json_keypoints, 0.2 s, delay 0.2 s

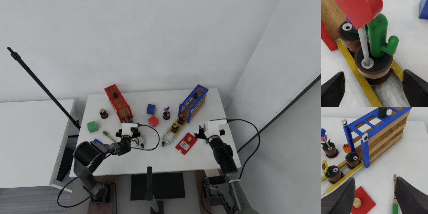R 253 -270 227, 82 7 -56, 9 -100 0, 45. L 349 158 48, 79 -1 -61, -3 -100 -3, 65. Camera -150 -37 1032, 56 -1 -83, -4 -100 -2
{"right": {"points": [154.3, -277.9, 294.3, 250.2, -237.4, 226.4, 255.8, -301.9, 226.7]}, "left": {"points": [253.9, 158.3, 121.4, 347.9, 115.1, 47.3, 350.4, 200.0, 49.6]}}

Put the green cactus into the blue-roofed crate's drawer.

{"right": {"points": [154.5, -277.9, 294.4, 250.3, -237.4, 226.5, 255.9, -301.8, 226.8]}, "left": {"points": [279.6, 158.0, 114.1, 376.6, 113.7, 44.6, 377.8, 198.7, 44.1]}}
